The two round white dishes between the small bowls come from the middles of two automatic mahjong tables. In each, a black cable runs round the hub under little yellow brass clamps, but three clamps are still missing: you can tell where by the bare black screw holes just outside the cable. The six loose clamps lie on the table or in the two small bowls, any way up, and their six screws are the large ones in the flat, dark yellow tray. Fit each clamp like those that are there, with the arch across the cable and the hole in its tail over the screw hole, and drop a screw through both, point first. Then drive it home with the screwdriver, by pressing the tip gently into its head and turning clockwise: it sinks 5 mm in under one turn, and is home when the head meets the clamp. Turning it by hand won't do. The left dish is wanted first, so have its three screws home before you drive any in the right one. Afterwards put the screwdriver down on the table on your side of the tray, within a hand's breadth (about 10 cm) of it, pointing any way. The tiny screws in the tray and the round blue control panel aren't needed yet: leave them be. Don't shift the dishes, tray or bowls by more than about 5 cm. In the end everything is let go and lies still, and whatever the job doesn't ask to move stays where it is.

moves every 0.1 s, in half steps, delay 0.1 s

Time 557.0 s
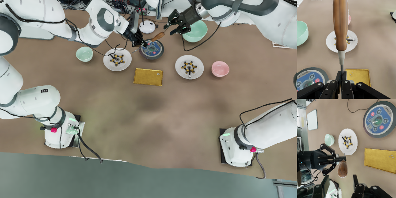C567 R526666417429571505570571494049e624592310 L499696419571571495492500400005e381596348

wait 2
R487514501
R475526503
R464536504
R460540510
R458540514
R465532519
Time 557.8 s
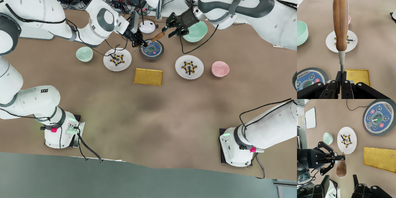C567 R524670416430572504571570495049e623592310 L499696419571571494492500400005e381596348

R469526520
R469520520502502505500
R469516520502502507500
R464516521502502507500
R464516521502500507500
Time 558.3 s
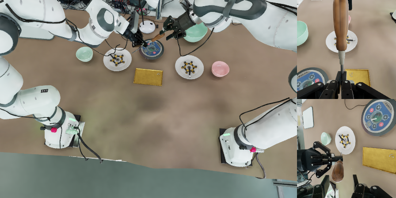C567 R521674415431573504572569494049e621593312 L499696419571571494492500400005e381596348

R464518521502500507500
R468512522503500508500
R471508525503500508500
R474504524503500508500
R474502524503500508500
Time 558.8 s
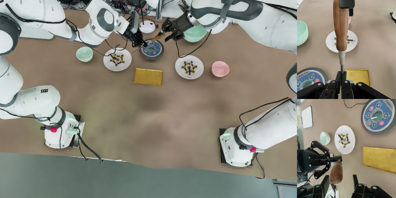C567 R520676415431573503572569494049e620593313 L499696419571571494492500400005e381596348

R474502524503500508500
R474502524503500508500
R479504522504500506500
R485504518
R491502512
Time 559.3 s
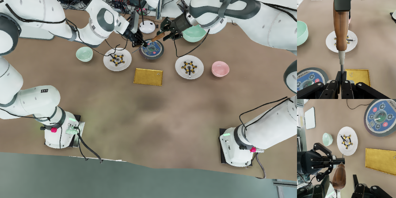C567 R517676417429571505571571494049e619594314 L499696419571571494492500400006e381596348

R496498505
R500494500
R503494497
R504496495
R504498495
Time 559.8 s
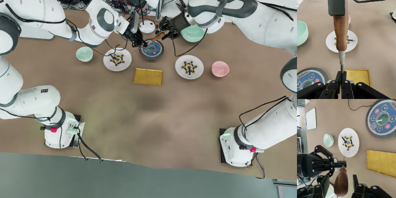C567 R516677419429570505570571495049e618594316 L499696419571571495492500400006e381596348

R507498494
R507498494
R507498494
R505498493
R505498493
R505498493498500499460
R505498493498500499460
R505500493498500499460
R505500493498500499468
R503502493498500499476
